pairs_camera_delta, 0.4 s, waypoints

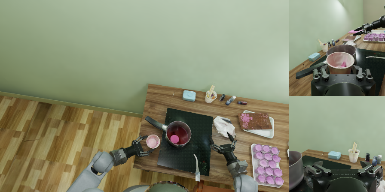R 415 209 1149, -18 -73 66, 98 -15 11, 102. L 48 250 1109, 83 -23 51, 40 88 -27, 66. Camera 1288, 1 -47 -88

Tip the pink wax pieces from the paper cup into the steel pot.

L: position x=-25 y=+42 z=+46 rotation rx=-7.6 ry=+0.9 rz=-1.4 grip=-2
